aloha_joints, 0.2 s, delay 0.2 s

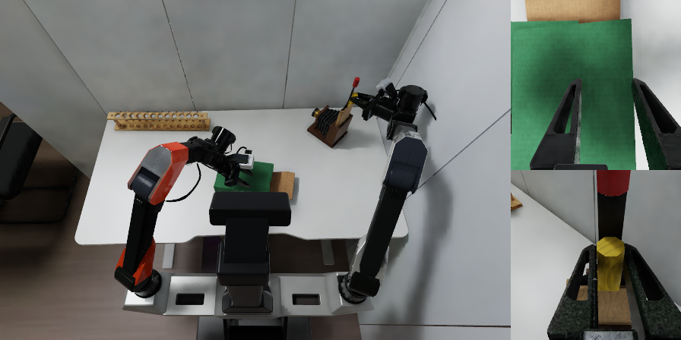R joints -22 134 -100 -23 67 -13, 572 -350 257, 66 73 -17, 74 -67 3, 17. L joints -32 126 -84 24 -39 60, 324 5 107, -10 -70 -71, -99 14 0, 37. Camera -114 -35 986, 48 2 -88, 2 -100 -1
[-0.567, 2.192, -1.474, 0.420, -0.684, 1.046, 0.39, -0.392, 2.332, -1.749, -0.395, 1.162, -0.231, 0.18]

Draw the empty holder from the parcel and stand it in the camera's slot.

[-0.567, 2.192, -1.474, 0.420, -0.684, 1.046, 0.40, -0.395, 2.340, -1.741, -0.399, 1.161, -0.215, 0.00]
